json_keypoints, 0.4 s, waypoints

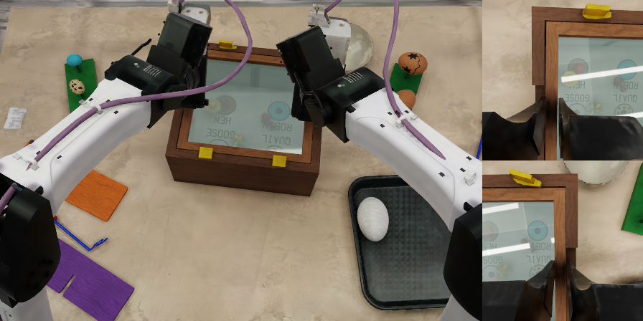R 420 -122 130, 64 -8 -76, -14 -99 0, 15. L 450 89 130, 65 -9 -76, -13 -99 0, 15. Camera 0 2 855, 40 0 -92, -1 -100 0
{"right": {"points": [343.1, -111.7, 221.2, 422.3, -104.6, 129.7, 417.6, -139.1, 129.6]}, "left": {"points": [372.6, 99.0, 220.4, 448.2, 71.5, 129.6, 452.6, 106.1, 129.5]}}

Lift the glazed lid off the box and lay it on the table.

{"right": {"points": [331.2, -108.5, 228.5, 417.0, -109.6, 144.0, 414.4, -129.4, 143.9]}, "left": {"points": [358.9, 100.7, 226.2, 442.3, 79.3, 142.0, 444.9, 99.1, 141.9]}}
